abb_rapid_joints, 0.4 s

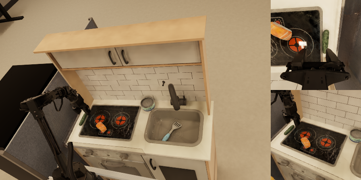R joints 30 32 6 0 50 28, 321 184 135, 3 -1 -100, -2 100 -1, 49. Camera -162 -514 916, 57 42 -70, 32 -90 -29
MoveAbsJ [29.9,31.7,6.1,-0.2,49.7,27.7], vmax, fine, tool0;
g_MoveTo 48.8;

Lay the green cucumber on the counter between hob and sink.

MoveAbsJ [33.0,33.6,4.4,0.5,49.9,26.6], vmax, fine, tool0;
g_MoveTo 47.8;
